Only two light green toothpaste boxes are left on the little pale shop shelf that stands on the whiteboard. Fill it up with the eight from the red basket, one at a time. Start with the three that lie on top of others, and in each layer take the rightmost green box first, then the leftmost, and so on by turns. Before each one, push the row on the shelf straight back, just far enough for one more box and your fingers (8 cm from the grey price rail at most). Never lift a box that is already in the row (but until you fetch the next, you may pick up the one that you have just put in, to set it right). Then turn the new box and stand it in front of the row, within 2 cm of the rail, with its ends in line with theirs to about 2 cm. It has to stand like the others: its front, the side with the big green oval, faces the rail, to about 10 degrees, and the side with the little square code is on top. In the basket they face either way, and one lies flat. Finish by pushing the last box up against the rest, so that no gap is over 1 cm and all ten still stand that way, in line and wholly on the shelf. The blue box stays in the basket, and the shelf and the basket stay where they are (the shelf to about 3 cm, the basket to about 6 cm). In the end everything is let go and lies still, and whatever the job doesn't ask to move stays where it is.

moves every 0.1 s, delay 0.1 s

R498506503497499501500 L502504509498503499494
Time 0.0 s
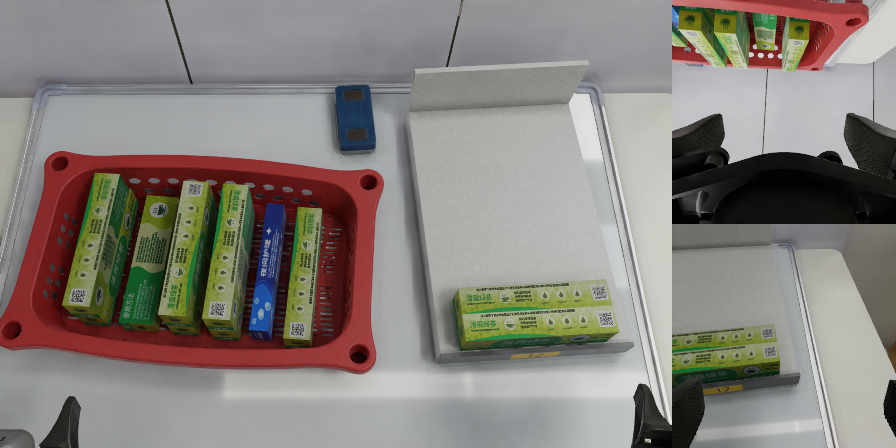C564 R579655279512553584599497488100 L424656279501548587400503500100

R496513507494498502500 L505508519495506497494
R494520511490496503491 L509511529493508496491
R493524514488495503491 L511512536492507495494
R492524515488495503491 L515512537493506496491
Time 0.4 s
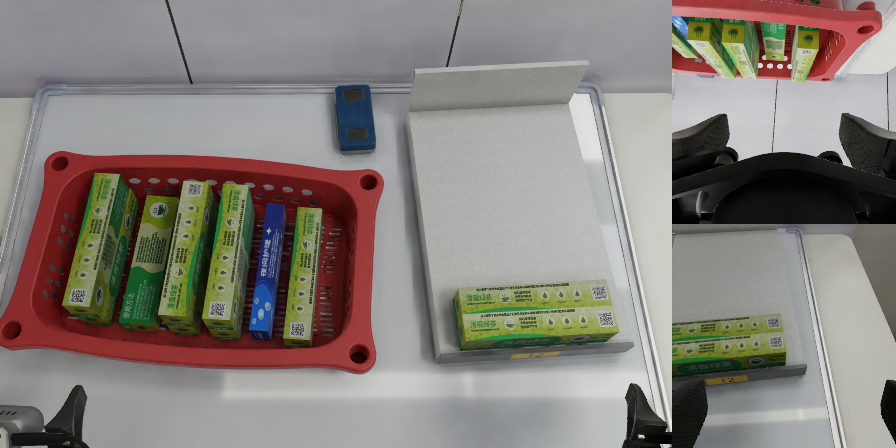C564 R578659281508559580600499491094 L426660284508554583400505507090

R493524515489496502495 L518512537493505497493
R493524515489497501493 L520511536494504498490
R492525515489497501495 L523511535494503499493
R491525515489497501493 L525511534494501500491
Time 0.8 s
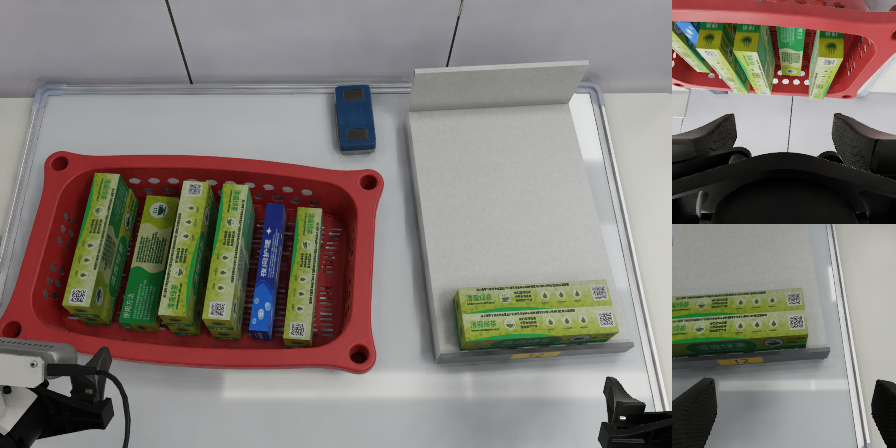C564 R575667285501569572600502497085 L431665295515563576401509513078

R490525515489497501495 L526511534495499500494
R490524514489498500492 L527508534497499500490
R489524514489498499494 L529507533498500500493
R488524513490497499493 L530508532498500500491
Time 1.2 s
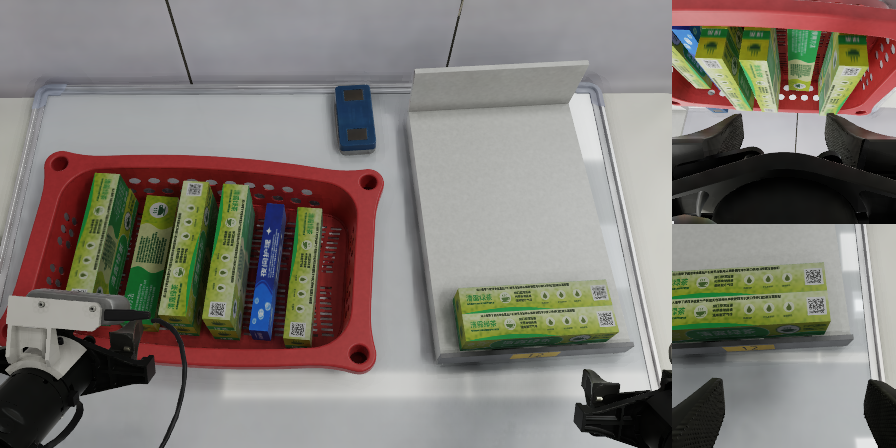C564 R571675288498579562600503499076 L437671305513569571401506512066

R487525512490498499495 L531509532498500500494
R487525512490499498494 L532509531498500500490
R486525511490499498500 L532509531498500500493
R486524511491499498500 L532510531498499500492
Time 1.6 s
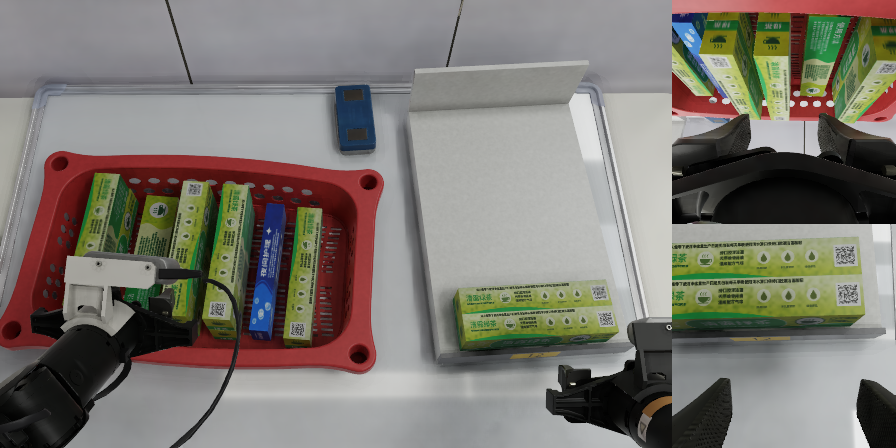C564 R567683292497586551600503501068 L445676314510573567401504511054

R486524510491498498500 L532510529498499500495
R491517508494498499500 L524505521
R492515506495498499500 L522505518500499499500
R492514505495499498500 L520505517500499500500
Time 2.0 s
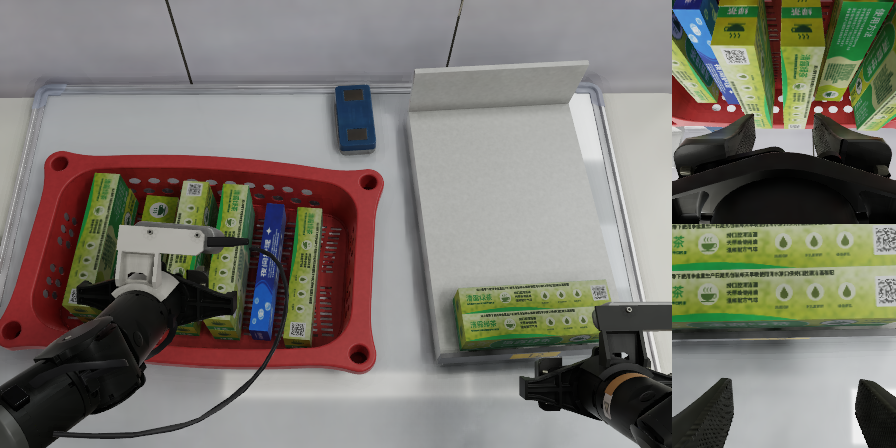C564 R563690294497590543600502502067 L453680321507576565400501509048

R492515505495499498500 L520506517
R493512505496500499500 L517504514
R494509505 L514505511500499500500
R495507505498498499500 L513504509
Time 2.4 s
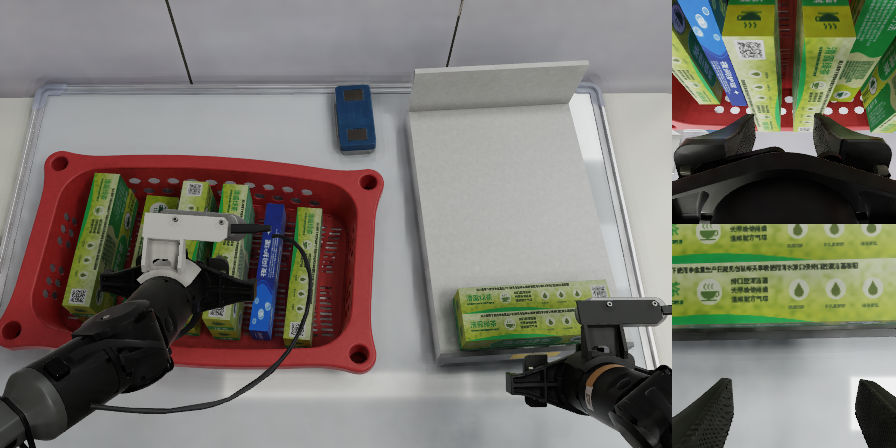C564 R560694295498592538600502502067 L457683326505576564400500508048

R496506505 L511505508
R497506504498499498500 L509505507
R496505504 L510504507501499500500
R496504505498499499500 L511504508
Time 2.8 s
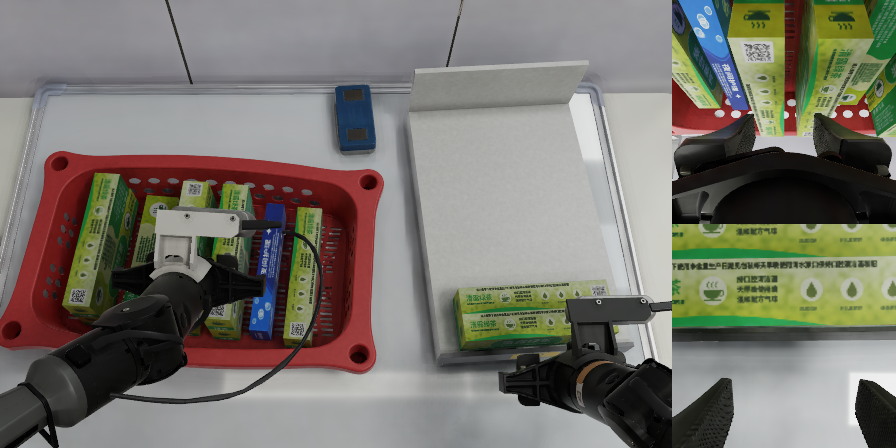C564 R559696295498593536600501502067 L459685327504577564400499507048

R497503505 L510502507
R497501505 L507500505
R498500504 L506499503
R499500503 L506498503
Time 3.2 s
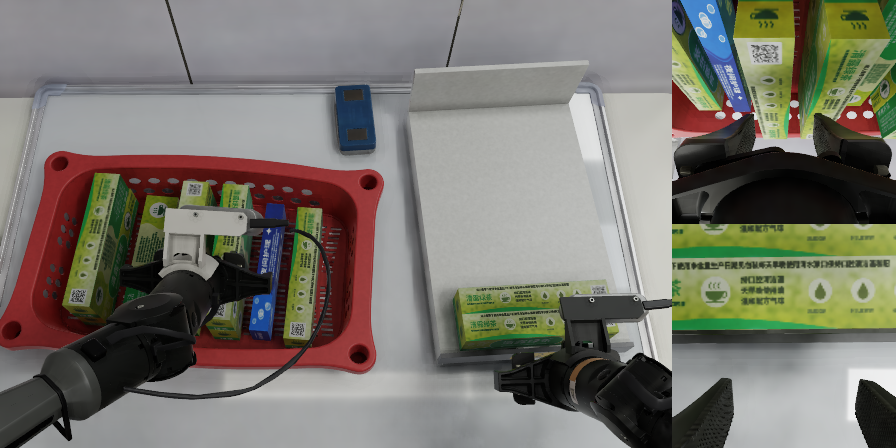C564 R559697296499594534600500503067 L460686328503577564400498507048

R499500503 L506498503
R499500503 L506499503
R499500503 L504499502
L503499501
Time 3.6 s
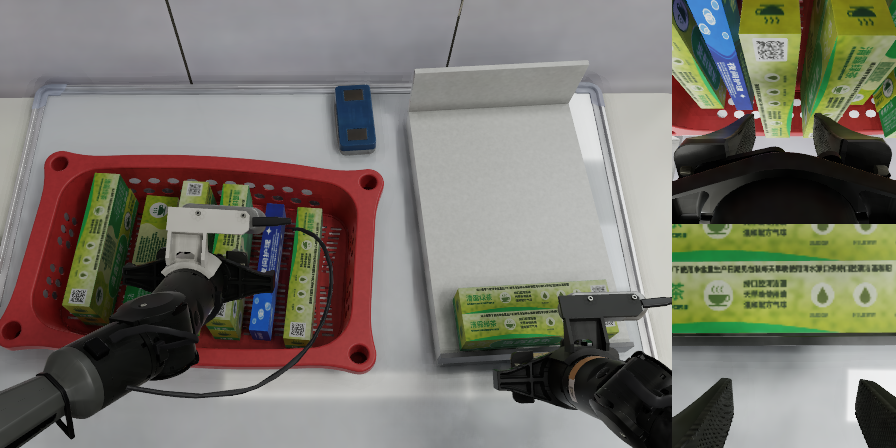C564 R558697296499594534600500503067 L461686329504576565400499507048

L502499501
hold
hold
hold
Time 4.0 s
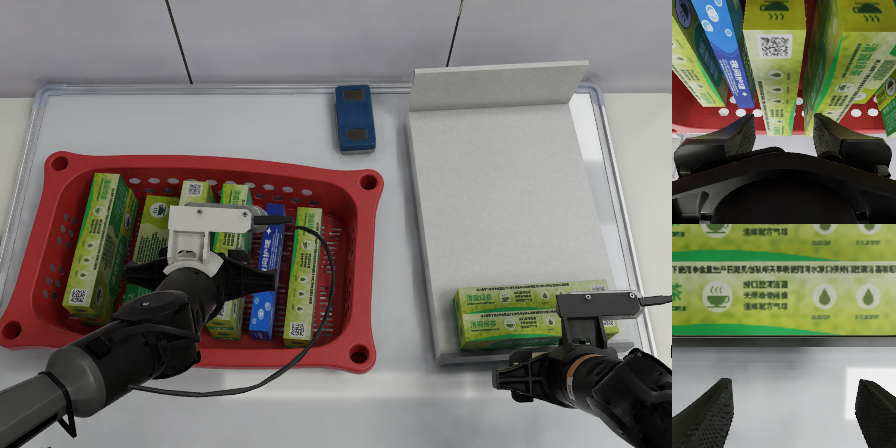C564 R558698296499594534600500503067 L461686329504576565400499507048

hold
R500504507 L501507498
R500508515 L502513497500501500500
R499507524 L501521497
R498504529 L499527496
R498500532 L497528496
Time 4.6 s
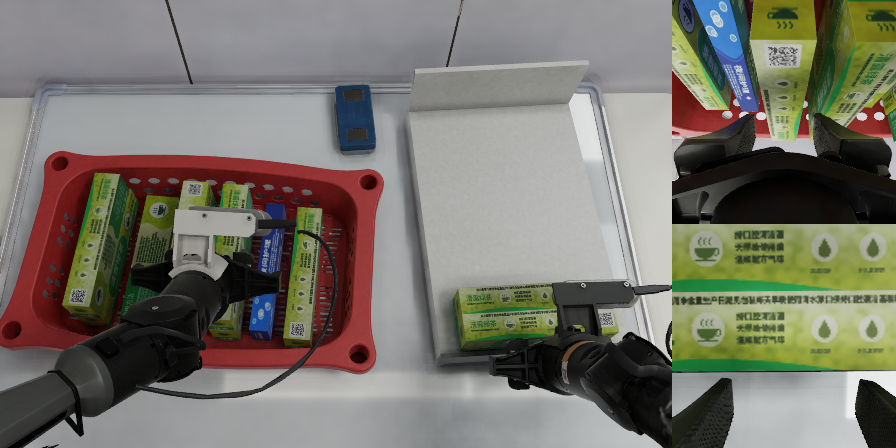C564 R558700301499594533600500503067 L463689329505575566400500508048

R498499532 L497526496
R497498534 L497520496
R497498534 L497516497
R497497531 L497512497
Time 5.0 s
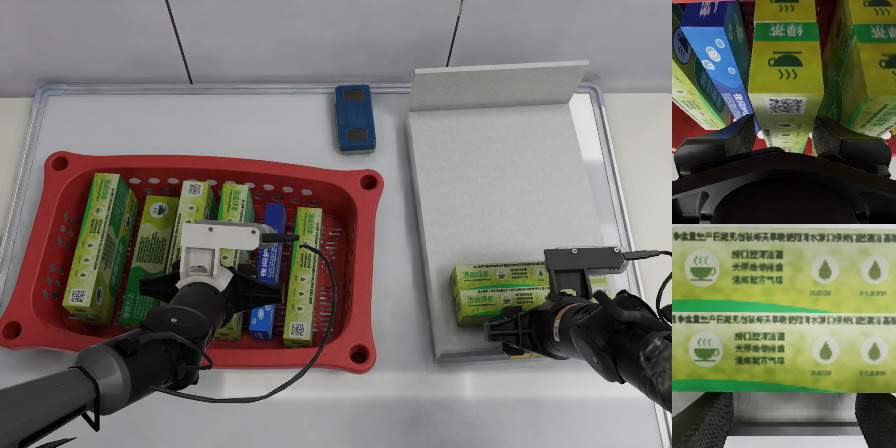C564 R558700311500595532600499503067 L463696329507575565400501509048

R497497527 L495510497
R497497517 L494509496499500502462
R498498510 L494507496498499502462
R499498505 L494506496498499502477
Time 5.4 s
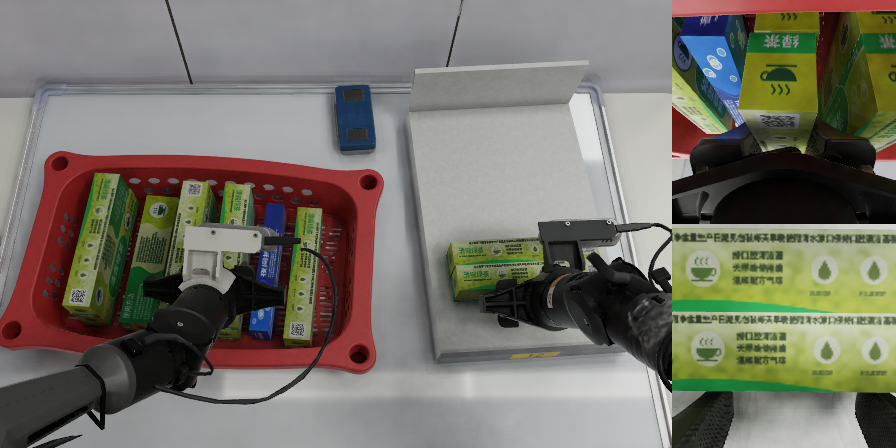C564 R558700318499595532600499503067 L464697329507575566400502509030

R499498503 L494506496498499502484
R499498503 L495505496499499502484
R499498503 L495505497499499502484
R499498503 L495496497
R499498502 L496487497
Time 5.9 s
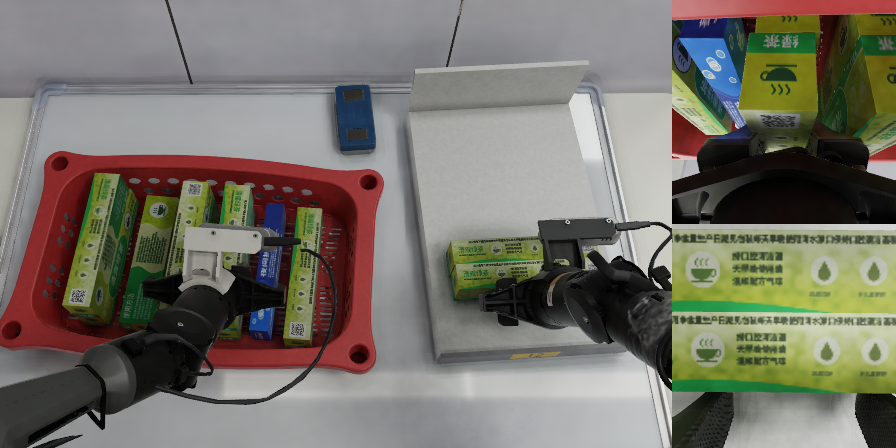C564 R558700318499595532600500503067 L464697329507575566400501509027

R499493493501501500500 L497475498
R499487483500502501500 L500463500
R494476488497507503500 L515463502503502501490
R490471494493511504500 L530464504506505502490
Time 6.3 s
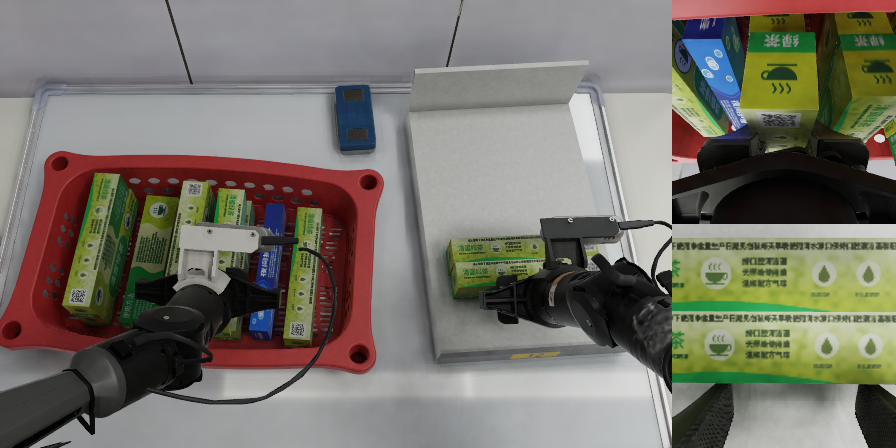C564 R557697318498594535600501503067 L462694327504578562400498509027

R483472505491514505500 L541471504507506503490
R478474512491513506500 L544475503507506504490
R475482515492511506500 L544480501506506505490
R472488514492510505500 L543482500506506505490
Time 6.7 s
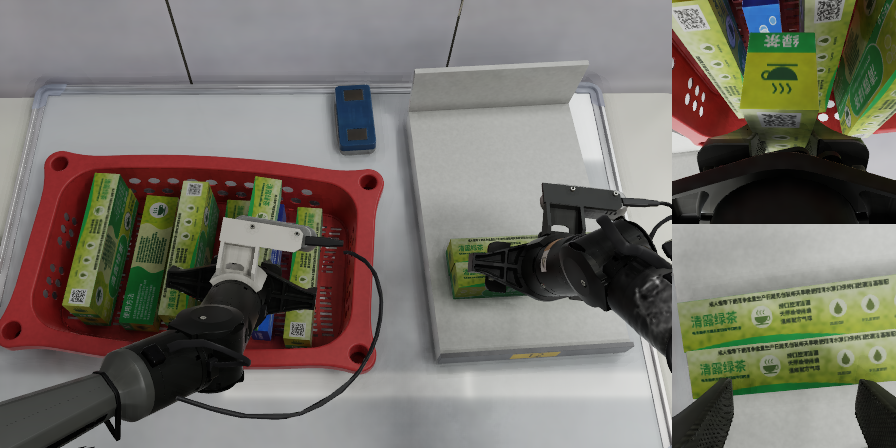C564 R551687323496595531599508489067 L474688327505576565402493516027

R470488512492508505500 L543482499506506504490
R468486509493508505500 L543482499506506504490
R468483505494506505500 L543482498506505504490
R467482501494505505500 L543482498507505504490
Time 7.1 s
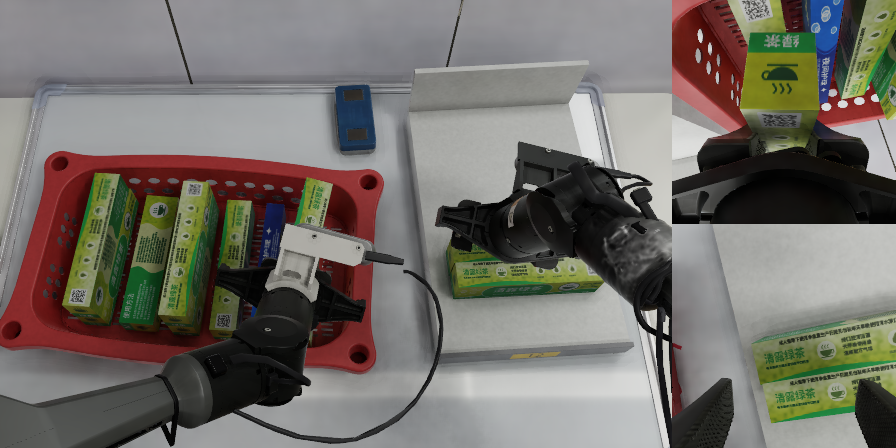C564 R540681331491596528597514481067 L488686325505574567404485524027

R466482498494505505500 L543483497508505504490
R466484496494505505500 L542484497508505503490
R476491494495504503500 L530484499507504502490
R479495493495503502500 L524484501507503501490
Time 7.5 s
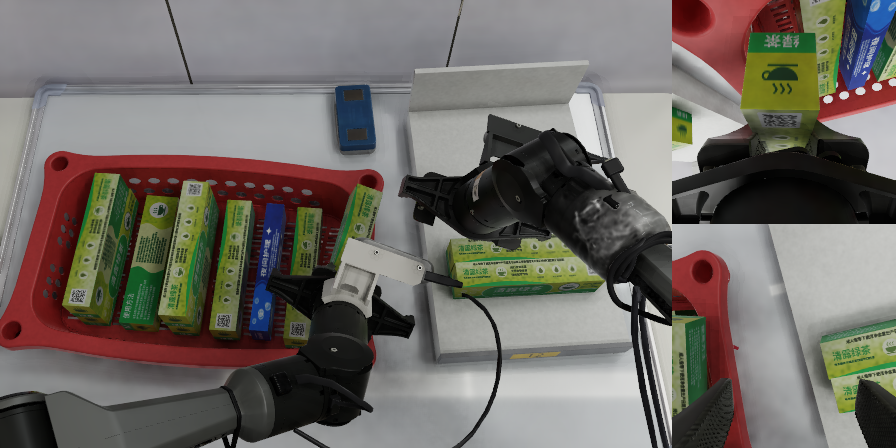C564 R528673334486595527595521476067 L501686322505571570407478529027

R481497494495503502500 L520484503507503501490
R480498494496503502500 L520484503507502500490
R483499494496502501500 L518484503506502500490
R487501493496502500500 L512484504505502499490
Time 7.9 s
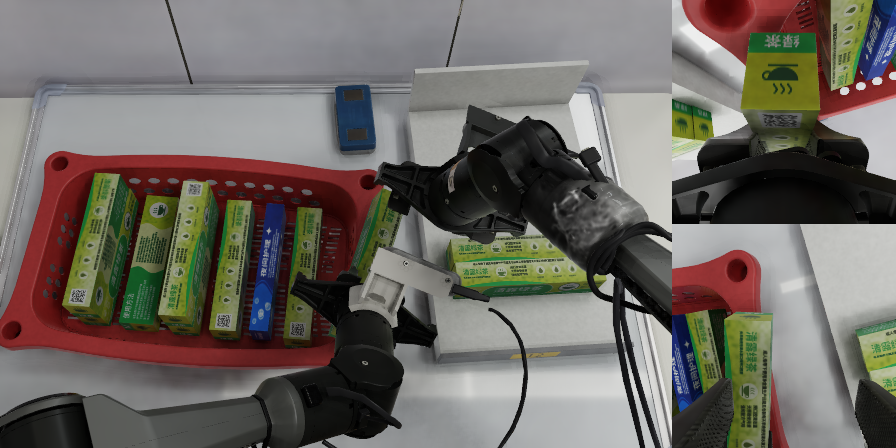C564 R521671334483595527593525473067 L507687321505570572408475531026

R490503493496502500500 L507483505505501499490
R491504493496502500500 L505483506504500498490
R492504493496501500500 L504483506504500498490
R492504494496501500500 L505483506504500498490
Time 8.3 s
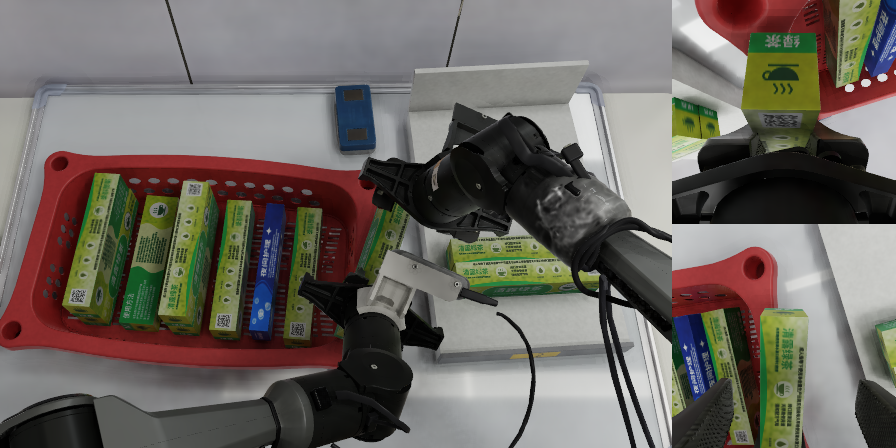C564 R517670335481595527592526471067 L508687321505569572409474532026

R492503494497501499500 L504484505504500498490
R493504493497501499500 L503486504504500498490
R496504493497501499500 L502490503503500499490
R500504493497501498500 L501493501
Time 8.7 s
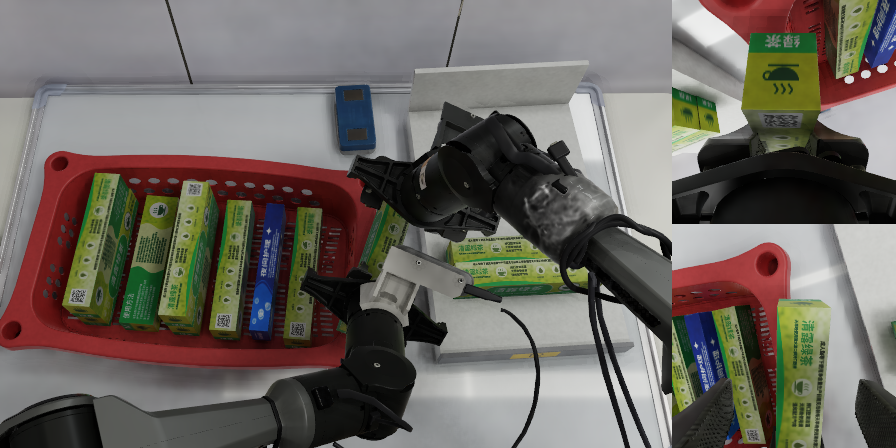C564 R514670335480594526591528470067 L509684322506567574409473531026

R501503494497500498500 L501495500
R502503493497500498500 L500497500
R502504493497500498500 L500498500
R502504492497500498500
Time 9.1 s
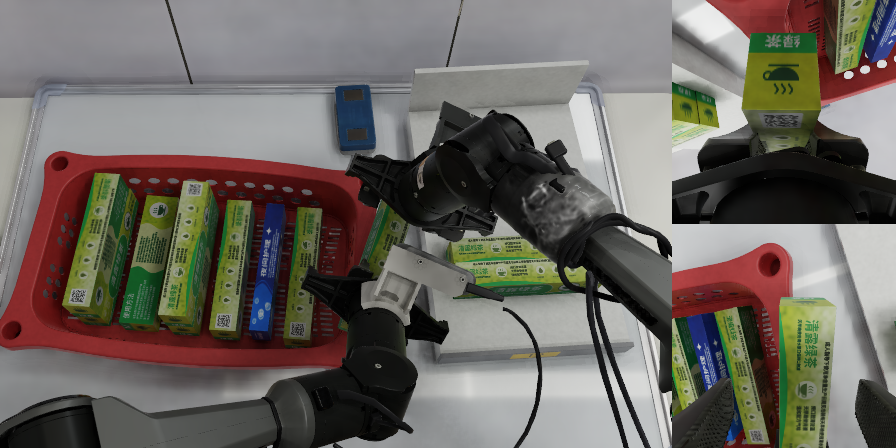C564 R514670335480594526591528469067 L509683322506567574409473531026

R502504493497500498500
R502503495
R502503497
R501502499
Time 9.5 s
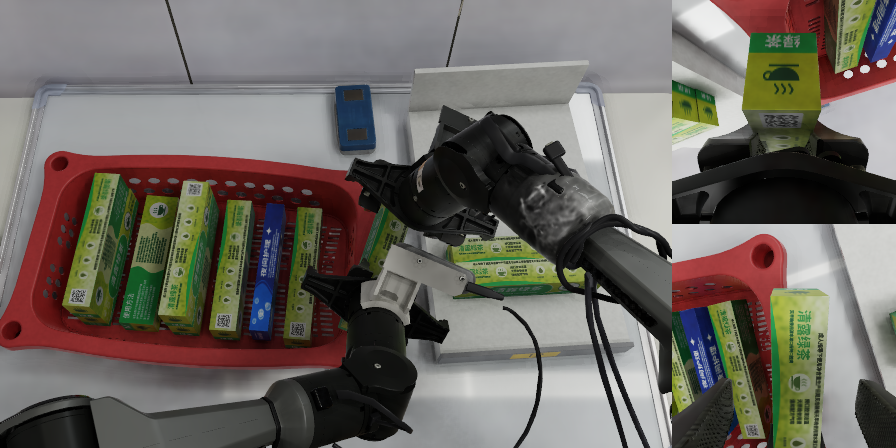C564 R514671334481595524591526469067 L509683322506566575409474531026

hold
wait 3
R499508501501500500500
R497516502 L500500500
R495522505
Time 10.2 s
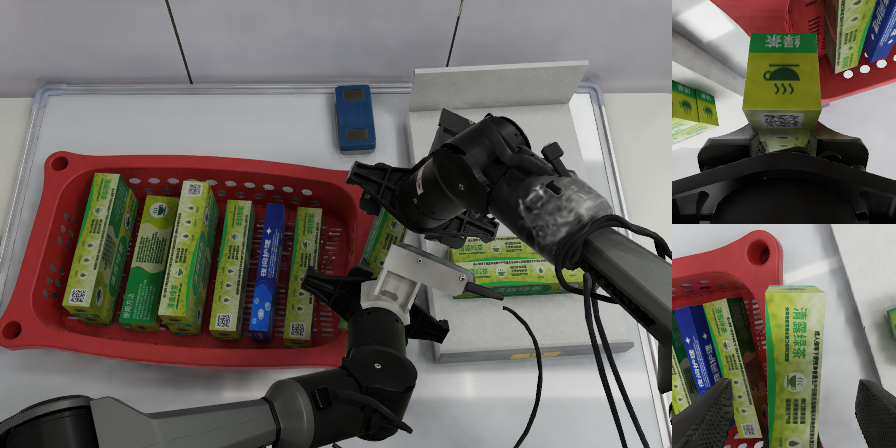C564 R514673333482596523592525469067 L509683322506566575409474531026

R493523509
R494519510503500501500
R495514510503500501500
R496508508503500501500
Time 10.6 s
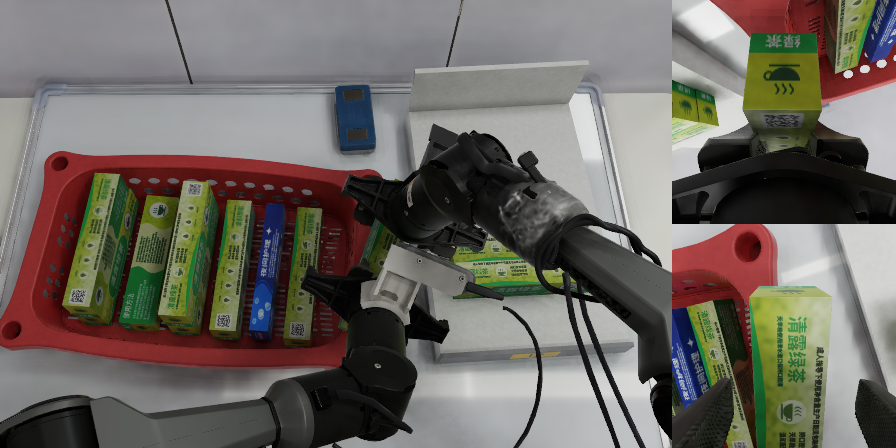C564 R513680334483596523592524468067 L509683322506566575409474531026

R497505507
R498502505502500501460
R498500504502500501460
R498498504502500501460
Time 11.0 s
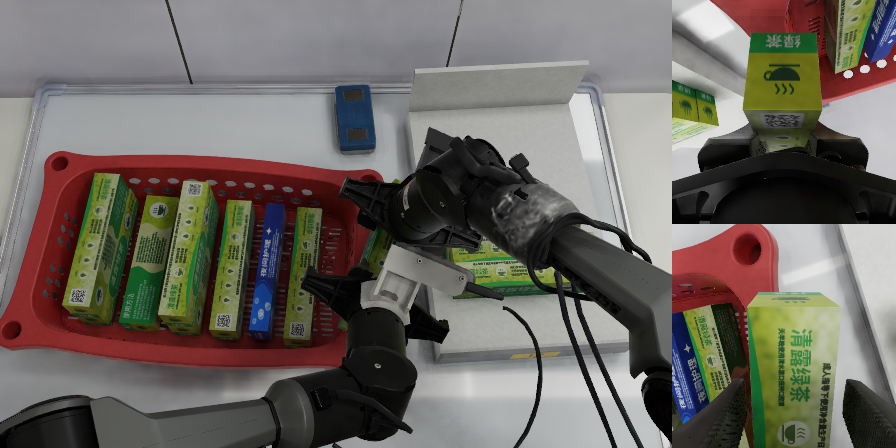C564 R513683335482596524592525469043 L509683322506566574409474531026

R499498504502500501477
R500499504502500500484
R500499504502500500485
R500498504502500500485
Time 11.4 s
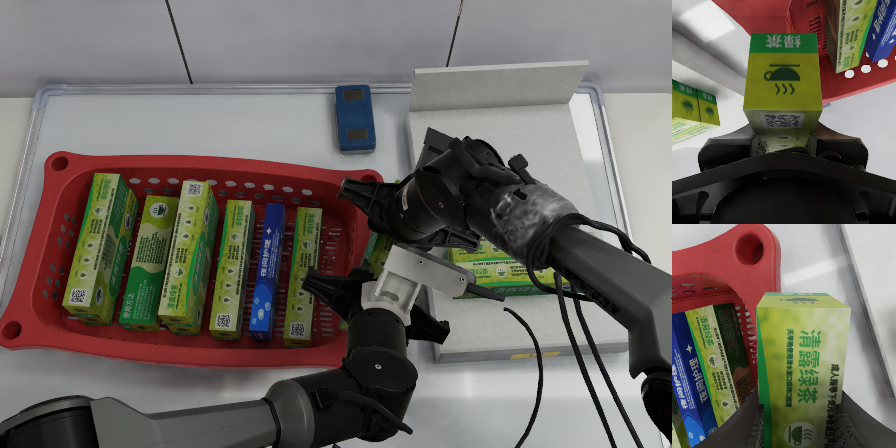C564 R512683335482595524592525469026 L509683322506566574409474531026

R500499504501500500485
R500499503 L499500501500500500530
R500499503 L500500501500500500530
R499498502 L500500500500500500521
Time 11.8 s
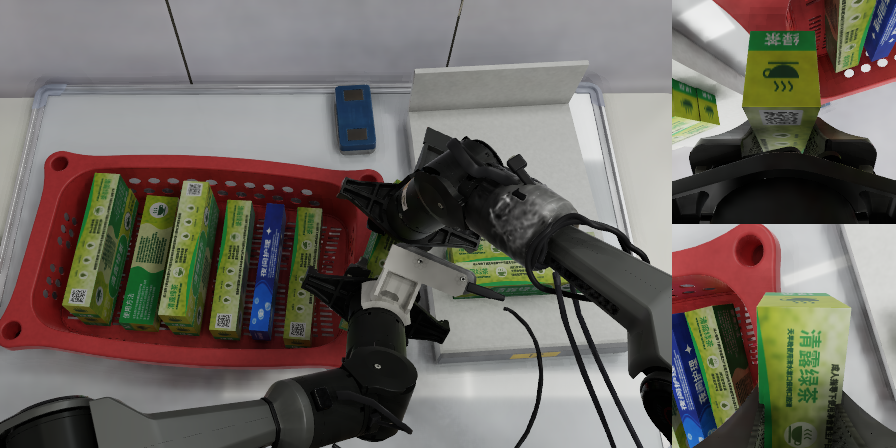C564 R512683335483595524592524469026 L509682322506566575409474531043

R499496501 L499503500
R499496501 L499504500
R499496501 L499504499
R498496500 L499504499
R499497500 L499495490
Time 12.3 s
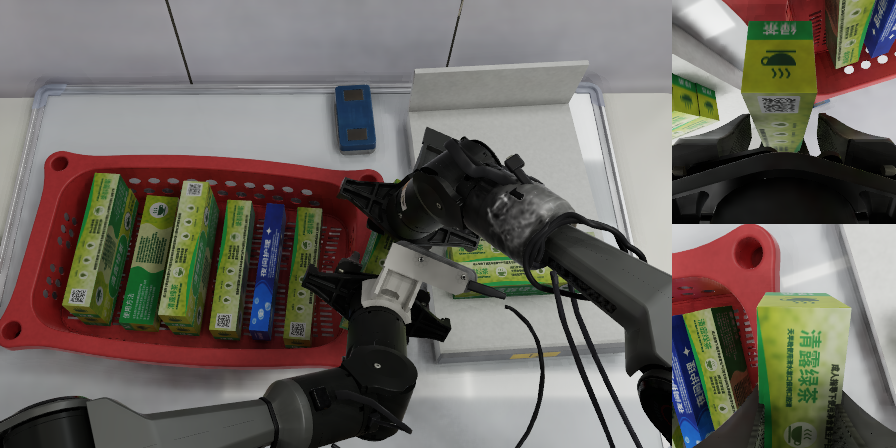C564 R512683336483595525592524470026 L510682323507566575408474531054

R499498500 L498487480
R502497496500496500490 L491480475498500500500
R505496492500491499490 L486477473496500499500
R509495486500484498490 L474482482493499499500
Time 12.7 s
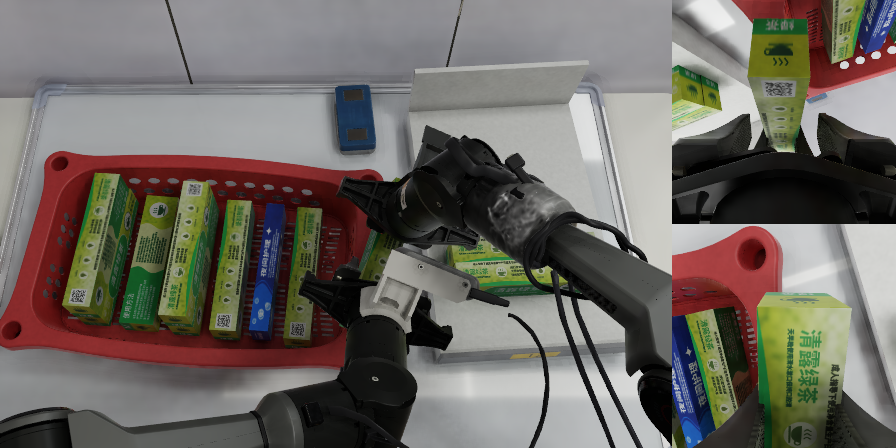C564 R512683336482595525593525471026 L509676318507565575408475530054

R512496481499480497490 L465488491492499499500
R515499478498477496490 L459494498491498498500
R516500477498475495490 L457497502491498497500
R516501476499475495490 L459500503491499496500
